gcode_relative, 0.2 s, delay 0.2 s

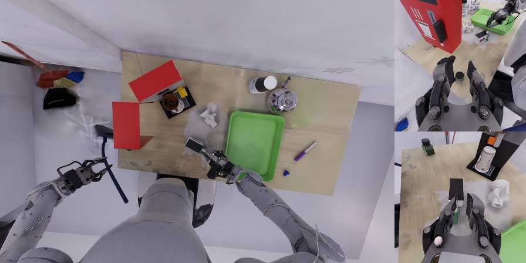R 194 -139 102, 40 84 -36, 91 -39 9, 22. L 138 271 221, 53 -79 -30, -83 -56 0, 24. Camera 435 -65 912, -18 -3 -98, 11 -99 1

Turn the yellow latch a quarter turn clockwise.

T1 G91 G1 X26.6 Y11.7 Z10.7 A-5.3 B-9.8 C-0.9 S21.7
T2 G91 G1 X0.0 Y0.0 Z0.0 A0.0 B0.0 C0.0 S23.6
